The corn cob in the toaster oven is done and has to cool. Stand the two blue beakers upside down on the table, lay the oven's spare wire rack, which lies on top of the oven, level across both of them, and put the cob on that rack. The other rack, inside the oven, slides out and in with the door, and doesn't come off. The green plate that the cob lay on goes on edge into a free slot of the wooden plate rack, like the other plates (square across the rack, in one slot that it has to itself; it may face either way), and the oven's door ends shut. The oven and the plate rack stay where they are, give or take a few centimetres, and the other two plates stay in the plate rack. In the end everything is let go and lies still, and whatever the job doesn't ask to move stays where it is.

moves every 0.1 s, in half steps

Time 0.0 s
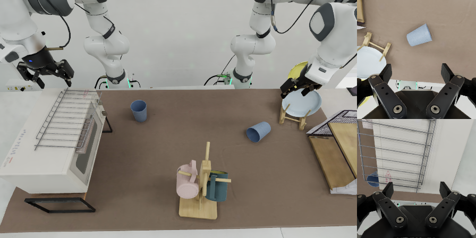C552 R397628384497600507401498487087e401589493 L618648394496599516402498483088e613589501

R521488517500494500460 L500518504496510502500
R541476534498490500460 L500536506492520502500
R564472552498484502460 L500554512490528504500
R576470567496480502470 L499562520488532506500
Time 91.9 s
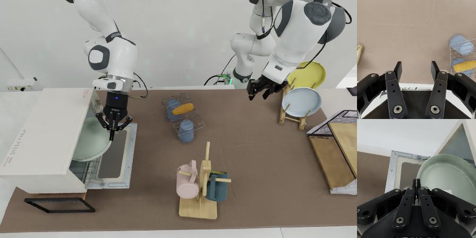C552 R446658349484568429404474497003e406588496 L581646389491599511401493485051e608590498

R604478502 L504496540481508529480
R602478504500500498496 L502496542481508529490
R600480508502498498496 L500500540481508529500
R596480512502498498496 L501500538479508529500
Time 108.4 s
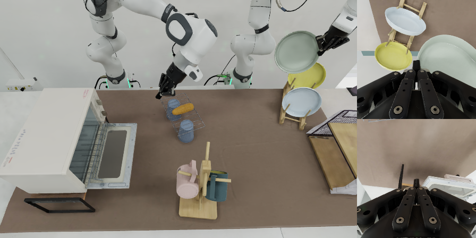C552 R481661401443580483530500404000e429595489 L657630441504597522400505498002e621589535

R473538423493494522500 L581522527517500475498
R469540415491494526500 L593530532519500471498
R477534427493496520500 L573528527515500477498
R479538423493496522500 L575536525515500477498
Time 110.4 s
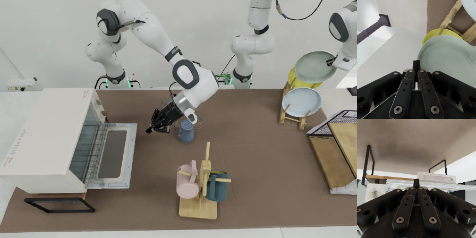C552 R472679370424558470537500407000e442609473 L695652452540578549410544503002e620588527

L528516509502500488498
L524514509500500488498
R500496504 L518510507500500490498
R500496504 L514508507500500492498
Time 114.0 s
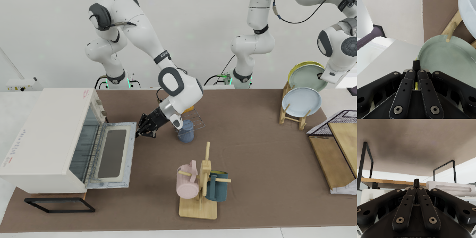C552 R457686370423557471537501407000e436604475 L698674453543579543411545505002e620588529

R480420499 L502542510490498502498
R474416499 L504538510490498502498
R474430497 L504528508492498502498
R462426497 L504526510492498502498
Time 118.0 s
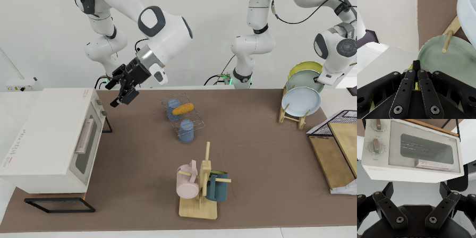C552 R443628371424556467538499408087e422593487 L699683455541583537410544500003e621589532

R518500489506504498500
R516502491506504498500
R514502491504504498500
R514504491504504496500
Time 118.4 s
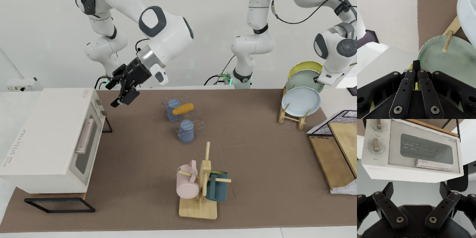C552 R443628371423556468538500408087e423593486 L699683455541583537410544500003e621589532

R514504491502504496500
R512498492
R508492494
R504490496
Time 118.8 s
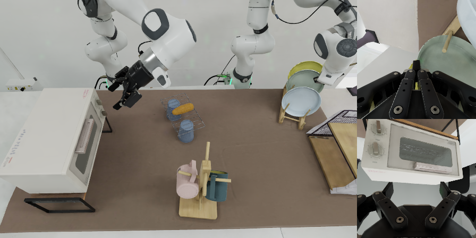C552 R445629370423557470537501407087e425595484 L699683455541583537410544500003e621589532

R500490500
R496494502
R496498502
R496502502
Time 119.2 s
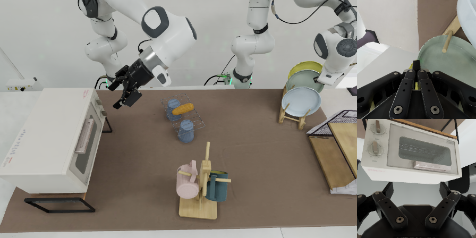C552 R446628369424557470537500407087e425595484 L699683455541583537410544500003e621589532

R496502502
R496502502
R496502504
R498502504
R498502504
R498502504
R498502504
R498502504
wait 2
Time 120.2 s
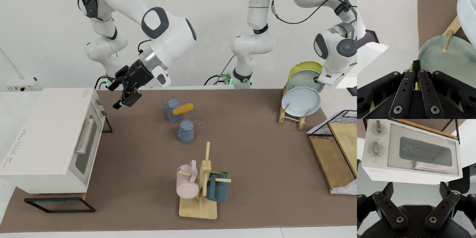C552 R445629370424557470537500407087e425595484 L699683455541583537410544500003e621589532

hold
hold
hold
R500500496 L500502502502500500523
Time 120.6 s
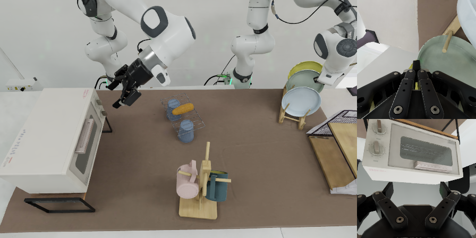C552 R445628370424557470537500407087e424595485 L699683455541583537410544500003e621589532

R500500496 L500502502502500500523
L500502502502500500523
L498500498500500500510
L498496492
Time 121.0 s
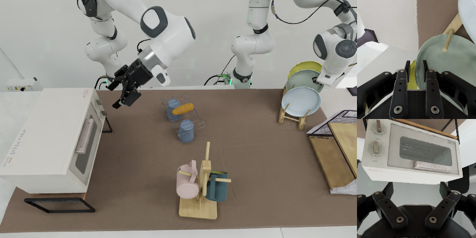C552 R445628370424557470537500407087e424595485 L699684456541583538410544501025e621589532

L498494492
L498494494
L498494494
L498494494
L498494494
L498494496
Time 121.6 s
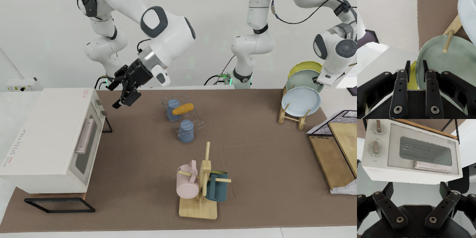C552 R445628370424557470537500407087e424595485 L699684455541583538410544501025e621589532

L490478490
L483462485
L475446481
L467436481
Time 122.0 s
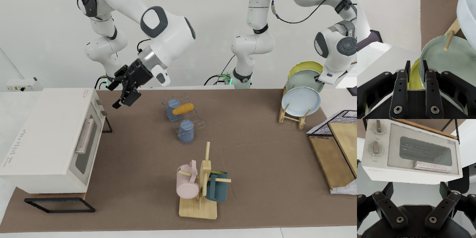C552 R445628370424557470537500407087e424595485 L698678453543582537411546501025e620589532

L467424483
L469414485500498506500
L470394489500500508540
L472380489502500508540
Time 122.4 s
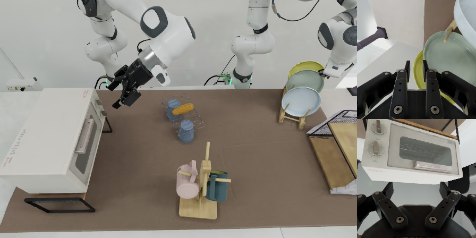C552 R445628370424557470537500407087e424595485 L695664450544582538412547499032e620589533

L476412493502502508540
L482450495502502510540
L484488497504502510537
L488506502504502510525
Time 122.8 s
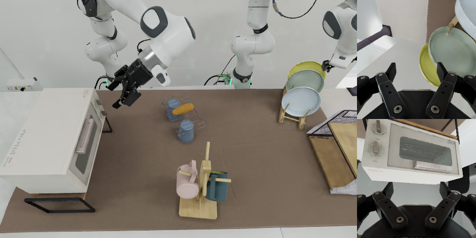C552 R445628370424557470537500407087e424595485 L694654449544582537412547499075e619589534

L488510502504502510513
L488510502504502508500
L492508502504502506500
L496506500
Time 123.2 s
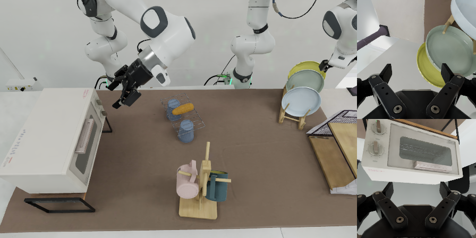C552 R445628370424557470537500407087e424595485 L693655450542583537411545500088e619589534

L498504498
hold
hold
hold
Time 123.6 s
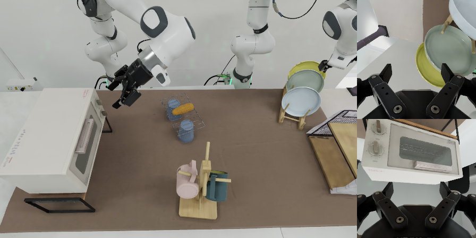C552 R445628370424557470537500407087e424595485 L692656450541583538410544501088e619589534

hold
hold
hold
hold
hold
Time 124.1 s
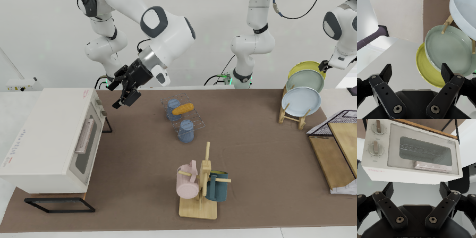C552 R445628370424557470537500407087e424595485 L693656449541583538410544501088e619589534

hold
hold
hold
hold
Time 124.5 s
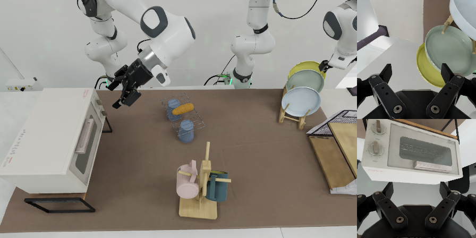C552 R445628370424557470537500407087e424595485 L693656449541583538410544501088e619589534

hold
hold
hold
hold
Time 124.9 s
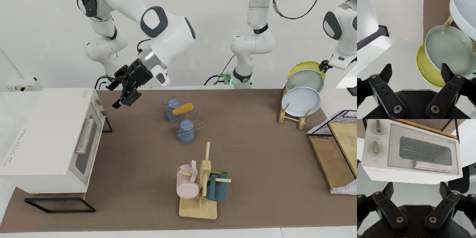C552 R445628370424557470537500407087e424595485 L693656449541583538410544501088e619589534

hold
hold
hold
hold
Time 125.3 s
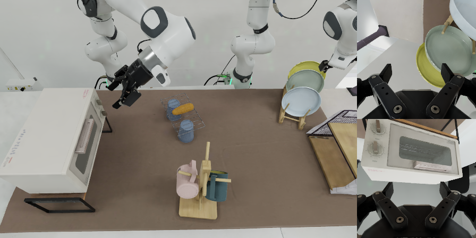C552 R445628370424557470537500407087e424595485 L693656449541583538410544501088e619589534

done
